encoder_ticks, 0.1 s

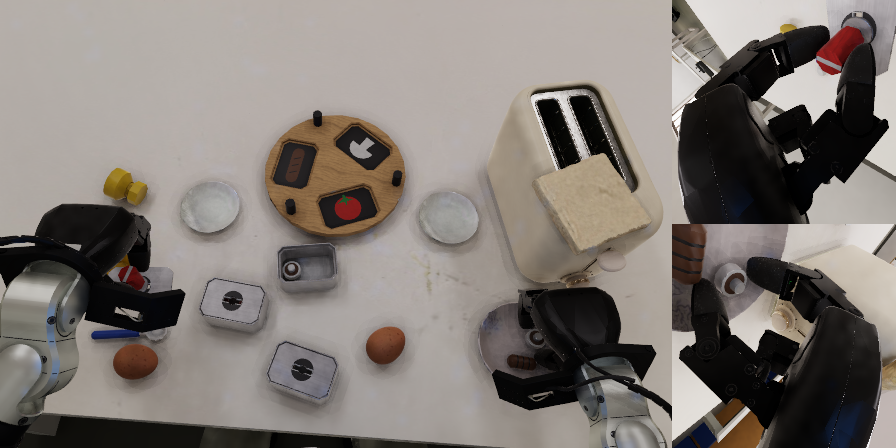R joints 24 -55 -1 -18 -43 1 16, 236 -252 21, 7 -5 -100, 94 34 4, 30, tips 4 66 131, 3 103 127, -40 44 61. L joints 6 70 3 -38 27 30 -44, 248 237 126, -7 0 -100, -98 17 7, 18, tips -2 -75 129, -2 -98 132, -41 -42 56. Camera 50 -8 677, 45 3 -89, 6 -100 0
2317,1423,2033,1846,1556,2064,2225,30,4,66,131,3,103,127,-40,44,61,2117,2839,2085,1614,2353,2392,1546,18,-2,-75,129,-2,-98,132,-41,-42,56

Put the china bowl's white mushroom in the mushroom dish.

2309,1427,2045,1861,1551,2061,2219,27,4,66,131,3,103,127,-40,44,61,2117,2839,2085,1614,2353,2392,1546,0,-2,-75,129,-2,-99,132,-41,-42,56
